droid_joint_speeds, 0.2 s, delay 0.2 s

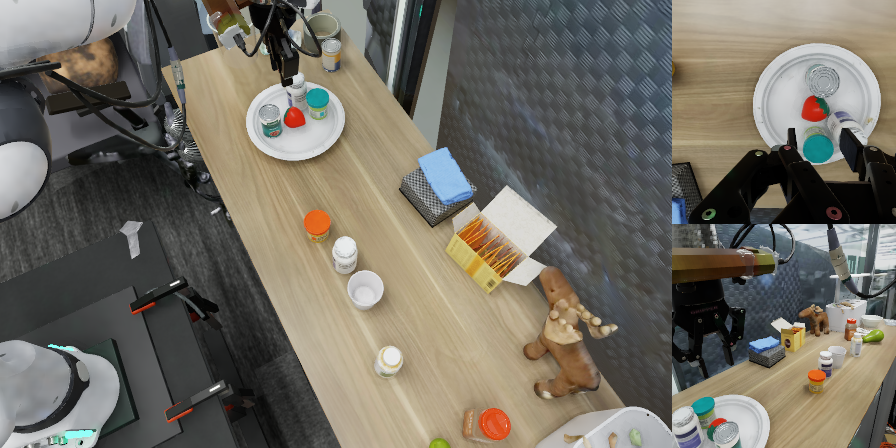R joints 13 22 22 -95 -12 114 38, 561 333 182, -1 -4 -100, 2 100 -4, 45. Camera 376 -274 813, 19 40 -90, 90 -44 0

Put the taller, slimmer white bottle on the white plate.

[-0.25, -0.38, -0.21, -0.46, 0.17, 0.13, -0.53, 0.30]
